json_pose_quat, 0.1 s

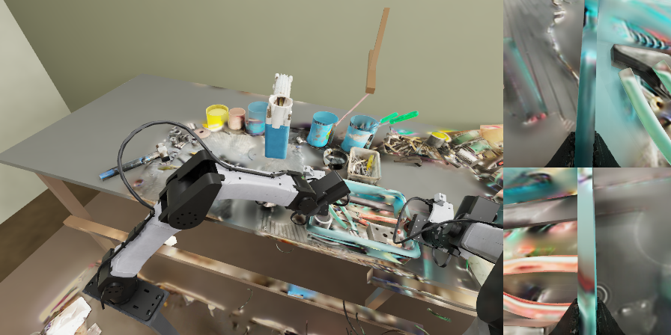R 431 -366 58, 61 25 -75, 5 -96 -27, 11. L 423 -80 63, 69 -3 -73, 9 -99 12, 11. Camera -87 -72 666, 67 26 -69, 36 -93 0
{"right": {"position": [0.431, -0.366, 0.058], "rotation": [0.138, -0.936, 0.019, -0.323], "gripper": 0.011}, "left": {"position": [0.423, -0.080, 0.063], "rotation": [0.039, 0.927, 0.063, 0.367], "gripper": 0.011}}

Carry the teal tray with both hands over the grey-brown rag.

{"right": {"position": [0.439, -0.365, 0.087], "rotation": [0.136, -0.926, 0.010, -0.353], "gripper": 0.000}, "left": {"position": [0.427, -0.079, 0.094], "rotation": [0.053, 0.917, 0.076, 0.389], "gripper": 0.000}}
